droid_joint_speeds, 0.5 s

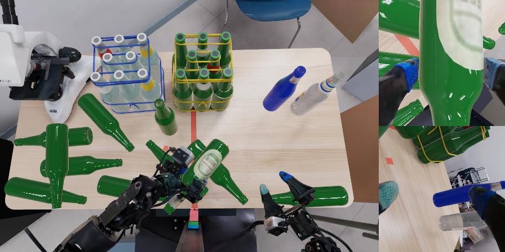R joints -52 50 -6 89 -18 -35 38, 169 -218 173, 86 47 -21, 39 -33 86, 85. L joints -3 -33 42 113 -49 10 55, 188 -6 137, 20 -59 -78, -53 -73 42, 66. Camera 155 -4 873, 25 2 -97, -1 -100 -2

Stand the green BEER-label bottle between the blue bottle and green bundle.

[0.00, 0.00, 0.00, 0.00, 0.00, 0.00, 0.00, 0.08, 0.00, 0.01, 0.00, 0.00, 0.00, 0.02, 0.01, 0.73]
